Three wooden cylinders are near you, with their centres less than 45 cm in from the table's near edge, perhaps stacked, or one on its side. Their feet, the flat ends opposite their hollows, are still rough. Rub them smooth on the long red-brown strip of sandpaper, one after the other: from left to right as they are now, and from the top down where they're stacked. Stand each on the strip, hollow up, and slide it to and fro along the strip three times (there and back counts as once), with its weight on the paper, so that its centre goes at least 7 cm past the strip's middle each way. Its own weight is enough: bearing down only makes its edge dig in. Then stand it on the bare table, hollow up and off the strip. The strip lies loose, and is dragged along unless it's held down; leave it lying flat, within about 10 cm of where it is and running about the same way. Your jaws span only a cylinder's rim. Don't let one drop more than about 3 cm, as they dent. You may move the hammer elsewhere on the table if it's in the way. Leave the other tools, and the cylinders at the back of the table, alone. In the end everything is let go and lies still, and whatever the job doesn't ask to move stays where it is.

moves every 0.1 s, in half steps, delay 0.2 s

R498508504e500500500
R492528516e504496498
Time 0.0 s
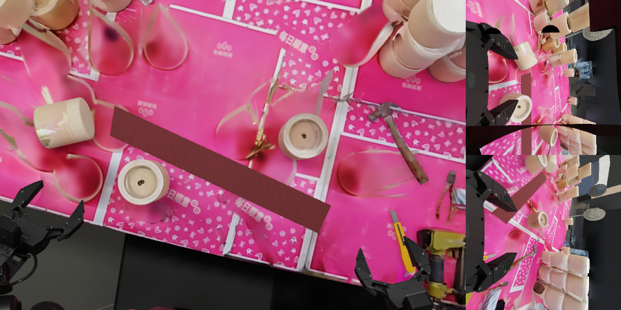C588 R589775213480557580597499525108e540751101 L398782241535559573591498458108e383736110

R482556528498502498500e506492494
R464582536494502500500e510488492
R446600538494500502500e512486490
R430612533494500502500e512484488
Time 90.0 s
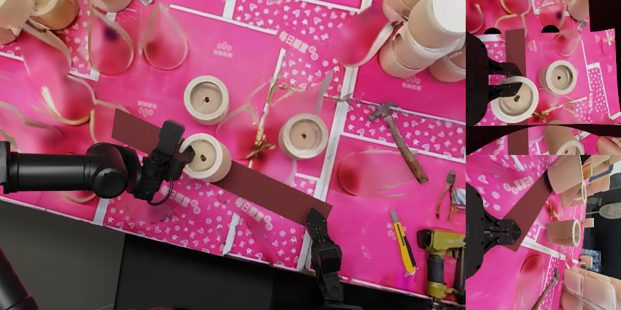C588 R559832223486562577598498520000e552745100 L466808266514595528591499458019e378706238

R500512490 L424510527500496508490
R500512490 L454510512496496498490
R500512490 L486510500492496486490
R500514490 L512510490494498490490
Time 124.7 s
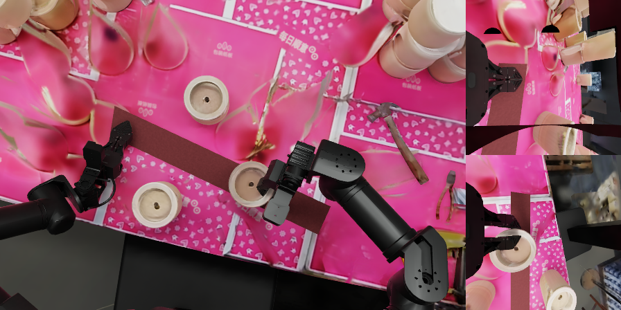C588 R524805236488595472408500540020e586715196 L422833285522561576596499473000e355733208

R500508498 L496512490
R500508496 L496512490
R500510496 L496514490
R498512496 L496514490
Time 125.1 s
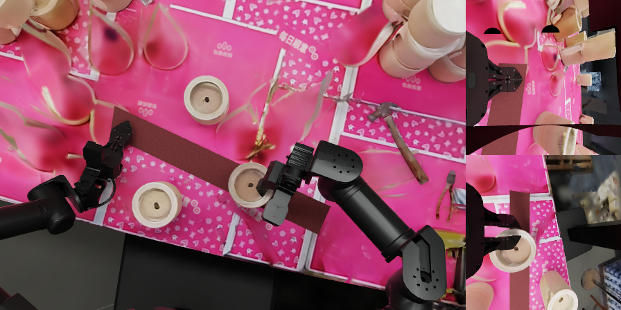C588 R524806235488595472409500540020e586716196 L422833285522561576596499473000e355733208

R488510500502500506490 L496514490
R476508506504500512490 L496512490
R476506506504502512490 L496512490
R478504506 L496514490
R474502510 L496514490
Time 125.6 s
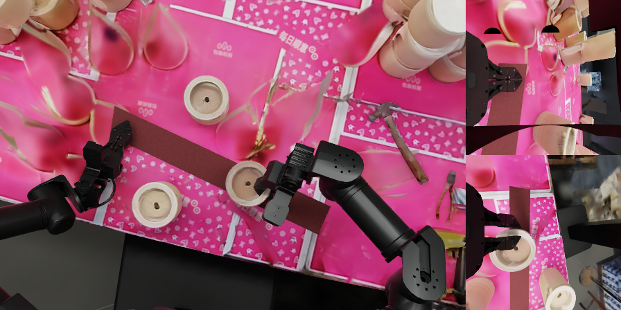C588 R521807237483595474409494540021e585717197 L422833285522561576596499473000e355733208

R468502512 L496514490
R468498512 L496514490
R474502510 L496514490
R474506508 L496514490
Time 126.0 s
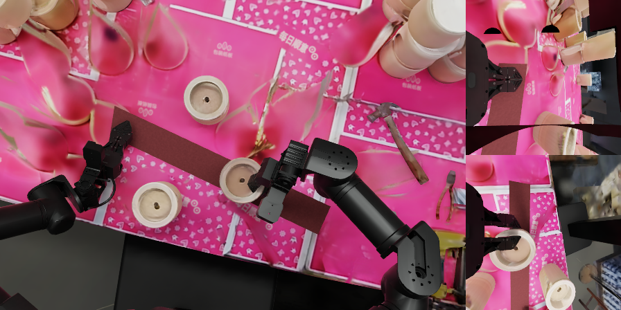C588 R517807239482595475409494540021e584717199 L422833285522561576596499473000e355733208

R472504510 L496514490
R468506512 L496514490
R468510510 L496514490
R472508508 L496514490
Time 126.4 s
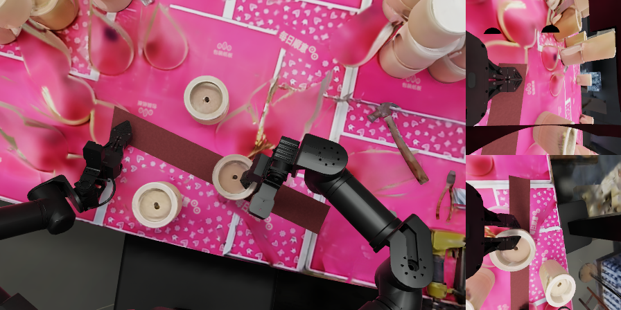C588 R512807241482595475409494540021e581718202 L422833285521561576596499473000e355733208

R472506508 L496514490
R472504508 L496514490
R470502510 L496514490
R470502510 L496514490
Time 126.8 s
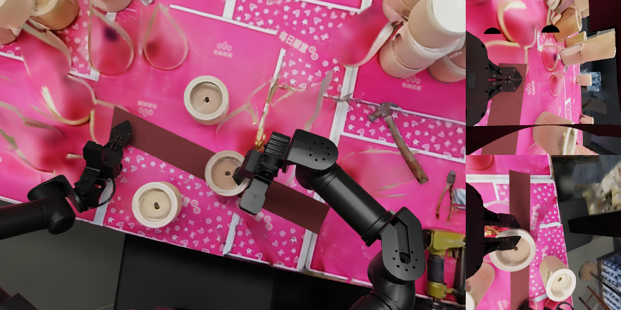C588 R507807243482595475409493540021e577719205 L422833285521561576596499473000e355733208

R474502510 L496514490
R474502510 L496514490
R472504510 L496514490
R470504510 L496512490
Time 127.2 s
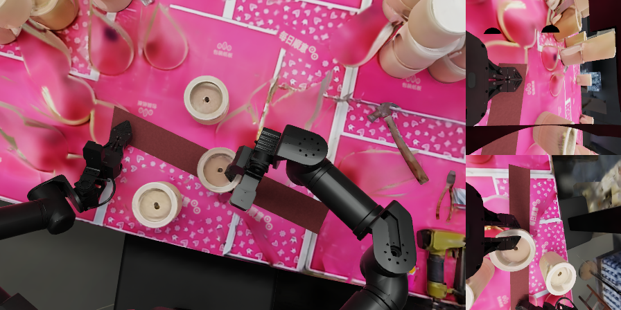C588 R502807245482595475409493540021e574720208 L422833285521561576596499473000e355733208

R470502512 L496514488
R474502510 L496514488
R474502510 L498514488
R474502510 L498514488
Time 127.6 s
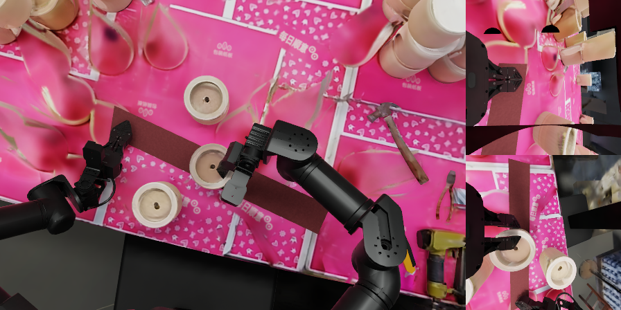C588 R497807248482595475409493540021e570721211 L422833285521561576596499473000e355733208

R472502512 L498514488
R470500512 L498514488
R474504510 L498514488
R474504510 L498514488
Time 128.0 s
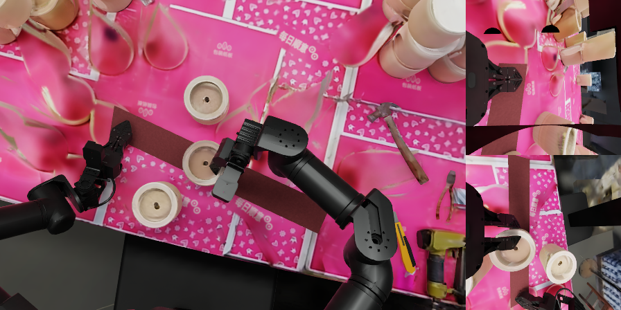C588 R492807250482595474409493540021e565721213 L422833285521561576596499473000e355733208

R474504510 L498514488
R470506510 L498514488
R470506512 L498514488
R474504510 L498514488
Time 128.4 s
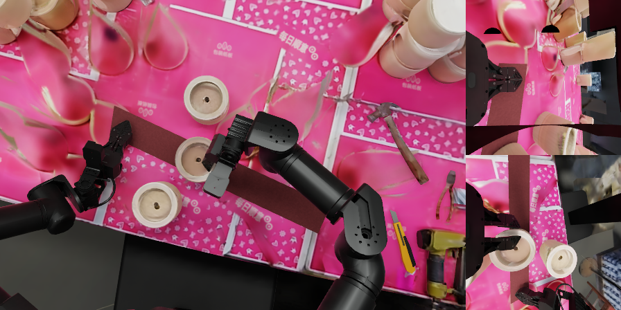C588 R486807253482595475409493540021e560722216 L422833285521561576596499474000e355733208

R474502508 L498514488
R474500510 L498514488
R472500512 L498514488
R474502510 L498514488
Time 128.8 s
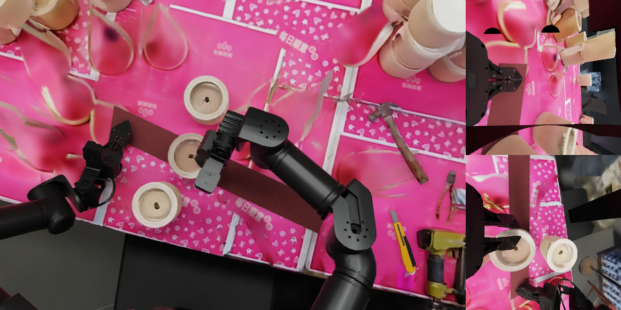C588 R482807254482595475409493540021e556722218 L422833285521561576596499474000e355733208

R496502500496500490490 L498514488
R516504490492500480490 L498514488
R518508490494498486490 L498514488
R520512490498498494490 L498514488
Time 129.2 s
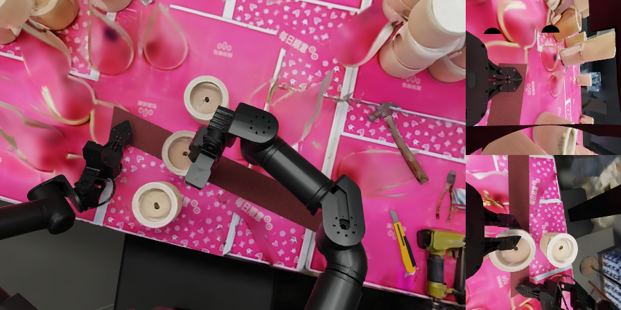C588 R479806255487595472409500541021e552722219 L422833285521561576596499474000e355733208

R530516484 L498514488
R540518480 L498514488
R544520480 L498514488
R546522480498500494490 L498514488
